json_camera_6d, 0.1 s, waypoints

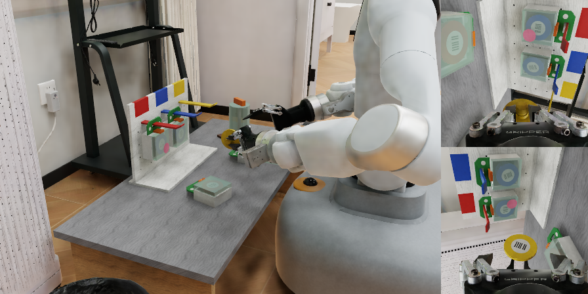R 81 -41 1265, -93 35 -7, 32 90 29, 83. L 25 -15 1240, -48 -5 88, -32 -92 -23, 19. Camera 877, 0 -92 -38
{"right": {"position": [0.081, -0.041, 1.265], "rotation": [-0.168, -0.253, 0.953, 0.315, 0.902, 0.295], "gripper": 0.083}, "left": {"position": [0.025, -0.015, 1.240], "rotation": [-0.820, 0.387, -0.422, -0.316, -0.921, -0.229], "gripper": 0.019}}

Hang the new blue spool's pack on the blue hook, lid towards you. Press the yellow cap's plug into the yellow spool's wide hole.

{"right": {"position": [0.089, -0.044, 1.262], "rotation": [-0.159, -0.202, 0.966, 0.311, 0.919, 0.243], "gripper": 0.083}, "left": {"position": [0.023, -0.017, 1.239], "rotation": [-0.820, 0.384, -0.425, -0.311, -0.922, -0.232], "gripper": 0.005}}
